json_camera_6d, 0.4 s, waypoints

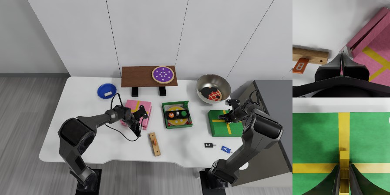R 480 134 1011, 0 37 93, 100 1 0, 11. L -49 164 960, 26 44 86, -41 -76 51, 0. Camera 982, 0 -55 -84
{"right": {"position": [0.480, 0.134, 1.011], "rotation": [0.012, -0.931, 0.365, 1.000, 0.012, -0.003], "gripper": 0.011}, "left": {"position": [-0.049, 0.164, 0.960], "rotation": [-0.873, 0.488, 0.017, -0.413, -0.757, 0.507], "gripper": 0.000}}

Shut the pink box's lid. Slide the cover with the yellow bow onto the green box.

{"right": {"position": [0.480, 0.134, 1.010], "rotation": [0.003, -0.931, 0.364, 1.000, 0.003, -0.001], "gripper": 0.000}, "left": {"position": [-0.038, 0.165, 0.978], "rotation": [-0.887, 0.461, 0.033, -0.389, -0.783, 0.485], "gripper": 0.000}}
